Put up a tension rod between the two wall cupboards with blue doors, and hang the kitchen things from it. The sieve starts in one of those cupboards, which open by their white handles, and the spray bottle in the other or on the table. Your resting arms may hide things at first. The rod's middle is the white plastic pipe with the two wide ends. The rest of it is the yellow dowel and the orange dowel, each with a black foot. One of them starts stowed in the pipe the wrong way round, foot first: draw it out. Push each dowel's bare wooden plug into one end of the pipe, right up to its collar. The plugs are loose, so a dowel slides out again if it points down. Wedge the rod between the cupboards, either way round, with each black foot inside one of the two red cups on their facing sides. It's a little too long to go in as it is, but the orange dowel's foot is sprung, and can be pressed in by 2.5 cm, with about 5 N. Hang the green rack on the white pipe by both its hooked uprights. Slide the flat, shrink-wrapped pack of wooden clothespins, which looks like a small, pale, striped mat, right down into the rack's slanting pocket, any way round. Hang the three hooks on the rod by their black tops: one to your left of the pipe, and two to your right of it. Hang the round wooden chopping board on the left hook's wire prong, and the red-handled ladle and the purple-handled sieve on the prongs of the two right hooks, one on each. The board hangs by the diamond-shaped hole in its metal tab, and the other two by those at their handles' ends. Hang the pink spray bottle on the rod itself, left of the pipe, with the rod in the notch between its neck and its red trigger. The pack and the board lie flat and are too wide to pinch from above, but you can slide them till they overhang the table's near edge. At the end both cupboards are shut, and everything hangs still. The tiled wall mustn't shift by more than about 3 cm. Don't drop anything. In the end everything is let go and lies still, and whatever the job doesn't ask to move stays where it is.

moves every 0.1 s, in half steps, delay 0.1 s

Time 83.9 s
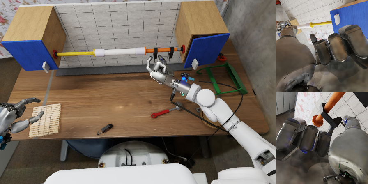C558 R523658393484469594598508519030e611649266 L406658327559547566481429568035e389644208

hold
hold
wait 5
R503506482
R506512462
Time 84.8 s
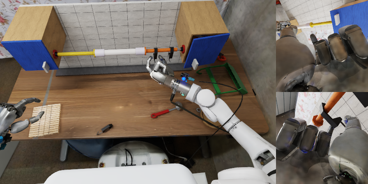C558 R523659392484469594598508519032e611649265 L406658327559547566481429568035e389644208

R509518442
R509522432
R509520442
R493526448486504505500e522472471
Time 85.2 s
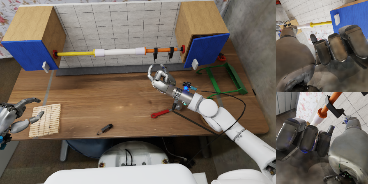C558 R525663380484469594598508520032e615645258 L406658327559547566481429568035e389644208

R477532447474508509500e521472473
R472524457482504505500
R470520466480504507500
R467524474471510513500
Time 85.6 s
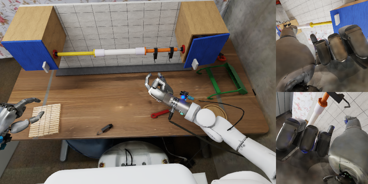C558 R522668373491484598598516512032e617642254 L406658327559547566481429568035e389644208

R454524466467510514500
R452526463465510514500
R452524465467508514500
R452524465467508514500
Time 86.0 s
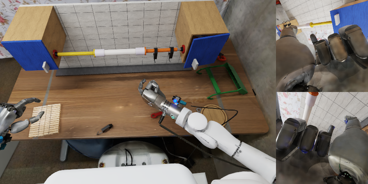C558 R513675366498508600596527499032e616645252 L406658327559547566481429568035e389644208

R454524468467510514500
R452520469467510514500
R451520471467510514500
R453518472469510514500
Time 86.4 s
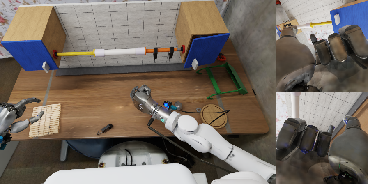C558 R504682360504534594593534484032e611651252 L406658327559547566481429568035e389644208

R453518472469510514500
R453522472467510514500
R455520474467512514500
R455520476467512514500
